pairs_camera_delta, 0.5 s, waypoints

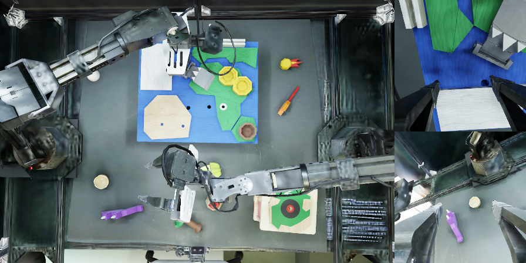R -109 110 584, -94 4 33, 11 -89 43, 59. L -51 -211 757, 7 5 100, -2 100 -5, 59. Camera 861, -2 -5 -100

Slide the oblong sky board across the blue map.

R: position x=+0 y=+0 z=+0 rotation rx=+0.0 ry=-0.2 rz=-0.1 | L: position x=+1 y=+5 z=+22 rotation rx=-0.6 ry=-0.8 rz=+0.0
